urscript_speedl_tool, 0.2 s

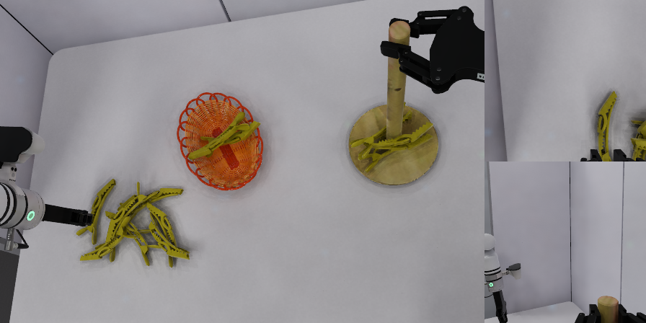R 42 541 322, -91 9 42, 42 0 91, 22. L -462 818 223, 2 99 15, 98 0 -18, 22. Camera 863, -21 92 34, 97 22 0

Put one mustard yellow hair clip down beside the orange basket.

speedl(in_tool([0.000, 0.000, 0.000, 0.00, 0.00, 0.00]), a=5) # right
rq_move(255) # right
speedl(in_tool([0.002, 0.003, 0.054, 0.00, 0.00, 0.00]), a=5) # left
rq_move(170) # left
